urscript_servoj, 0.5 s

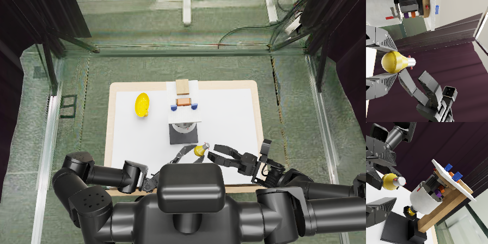R joints 2 -93 66 -136 -83 -29 20, 262 -114 251, 43 87 -24, 55 -46 -69, 67. L joints -47 42 -119 -97 10 -40 51, 270 -62 215, 57 -81 15, -78 -59 -20, 46. Camera 3 16 1334, 34 -1 -94, -2 -100 1
servoj([0.0269, -1.6258, 1.1452, -2.3762, -1.4473, -0.5000, 0.3472]) # right
rq_move(97) # right
servoj([-0.8279, 0.7247, -2.0767, -1.6989, 0.1699, -0.7055, 0.8858]) # left
rq_move(147) # left

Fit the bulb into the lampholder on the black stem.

rq_move(96) # right
servoj([-0.7037, 0.6085, -2.0372, -1.6186, 0.2942, -0.9026, 0.9372]) # left
rq_move(182) # left
